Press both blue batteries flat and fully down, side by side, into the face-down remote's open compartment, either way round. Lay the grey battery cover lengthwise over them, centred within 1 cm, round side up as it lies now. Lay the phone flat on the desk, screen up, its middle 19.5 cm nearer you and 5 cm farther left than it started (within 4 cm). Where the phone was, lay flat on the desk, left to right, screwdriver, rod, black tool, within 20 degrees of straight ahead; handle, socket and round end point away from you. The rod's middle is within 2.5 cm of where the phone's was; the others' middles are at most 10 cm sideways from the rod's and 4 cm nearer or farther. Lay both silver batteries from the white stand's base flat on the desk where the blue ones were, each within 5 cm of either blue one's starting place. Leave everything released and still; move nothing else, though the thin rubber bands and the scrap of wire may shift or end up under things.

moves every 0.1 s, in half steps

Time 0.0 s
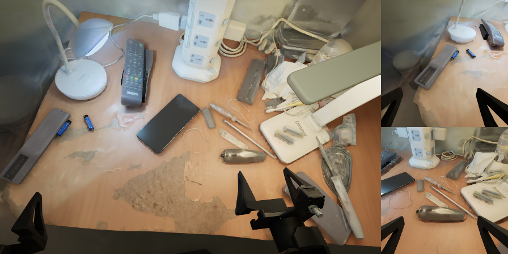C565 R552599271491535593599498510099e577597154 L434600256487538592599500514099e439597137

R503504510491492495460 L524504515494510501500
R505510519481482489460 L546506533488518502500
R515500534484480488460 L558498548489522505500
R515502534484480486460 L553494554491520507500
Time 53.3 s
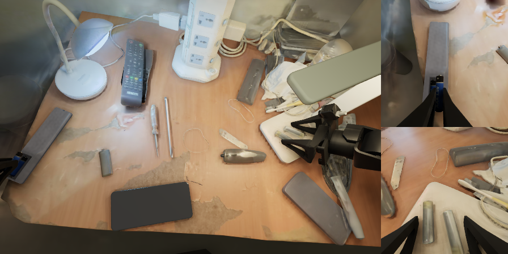C565 R580613300441568543559500580061e618543215 L426609273522575562595499468009e391566170

L487522488
L497524490
L503526490
L507528491
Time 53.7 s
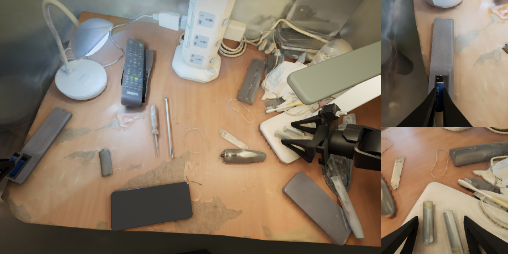C565 R580613300441568543559500580061e618543215 L424611274522575562595499468009e391565169

L505524491
L507518491
L511512491
L513512492
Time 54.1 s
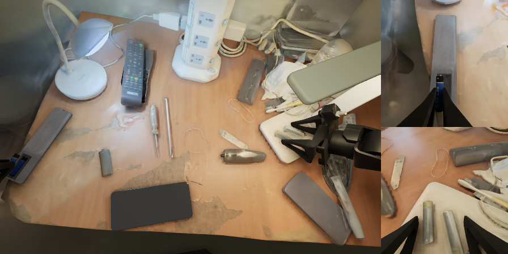C565 R580613300441568543559500580061e618543215 L423612273521576562595499469009e391565169

L513510492
L511508493
L506504497
L504498499
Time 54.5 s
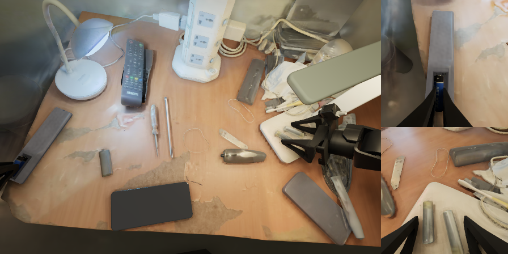C565 R580613300441568543559500580061e618543215 L424614272522576561595499468009e391566169

L504498499
hold
hold
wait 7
R500500500500500500460 L500500500500500500514
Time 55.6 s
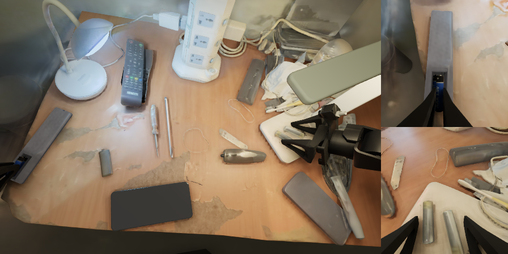C565 R579613300440567544559500580054e618543215 L425614272522576561595499468010e391566169

R500500500500500500460 L500500500500500500507
R502498498500500500472 L500500500500500500505
R508498499500500500492
R510498499500500500495
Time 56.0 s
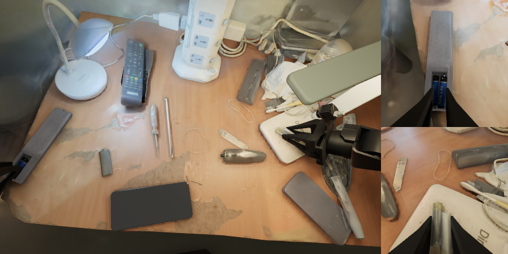C565 R578613300439567543559501581024e618544215 L425614272522576561595499468016e391566169

R512500500500502498494
R510502499498502498494
R502498500500500500504
R502474500
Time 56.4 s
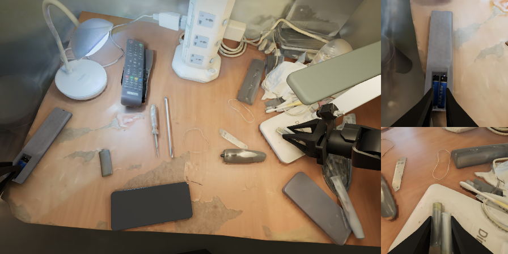C565 R579613300440568542559501581025e618543215 L425614272522576561595499468016e391566169

R504452501
R478442501502508500500
R449444503504518503500
R407466487505504507490
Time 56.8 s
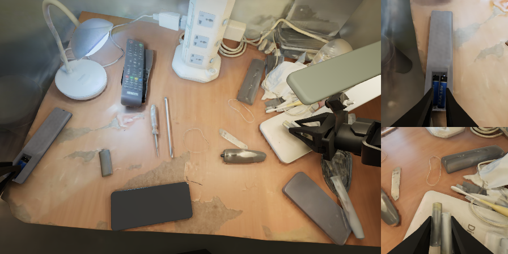C565 R577605301448570548568500574025e622543211 L425614272522576561595499468016e391566169

R397484484503496506490
R400490492503498506504
R400488494503500508500
R402492491501500506500
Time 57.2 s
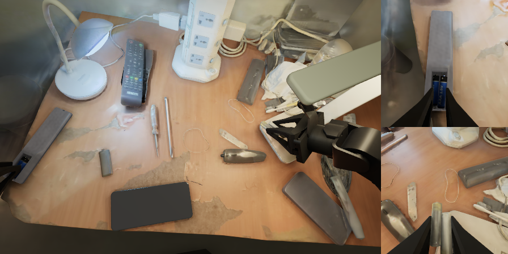C565 R562605300449570550570499572025e619548210 L425614272522576561595499468016e391566169

R404492491501500506490
R404490491501498506490
R404490491501498506504e463542505
R408494492503500505500e459544504
